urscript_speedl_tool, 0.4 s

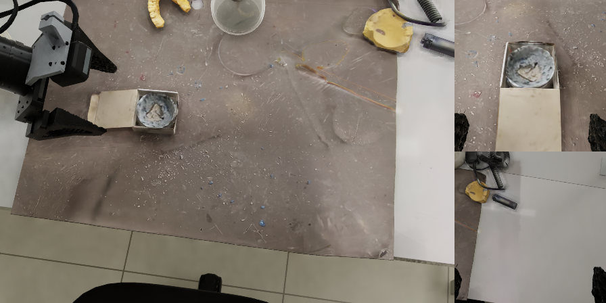R 354 408 282, -1 88 48, 100 1 1, 94. L -170 677 325, 81 58 -8, -8 -2 -100, 86. Camera 715, -2 94 35, 100 2 0

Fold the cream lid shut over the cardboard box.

speedl(in_tool([0.000, 0.000, 0.000, 0.00, 0.00, 0.00]), a=5) # right
rq_move(0) # right
speedl(in_tool([-0.022, 0.001, 0.018, 0.00, 0.02, -0.01]), a=5) # left
rq_move(43) # left
